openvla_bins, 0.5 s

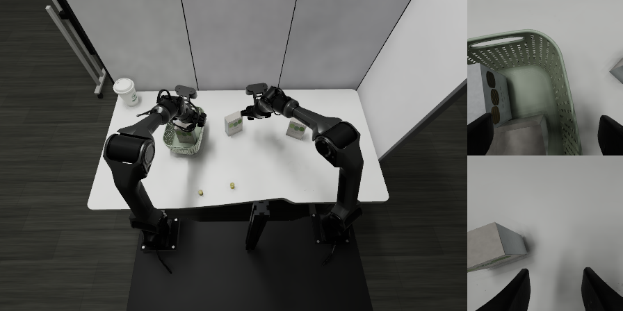R 91 -169 1001, -10 2 99, 98 -16 10, 40. L -164 -146 983, 13 5 99, 95 26 -14, 83. Camera 934, -1 -48 -88

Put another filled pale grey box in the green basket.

182 134 121 115 152 169 174 169 118 134 124 149 172 200
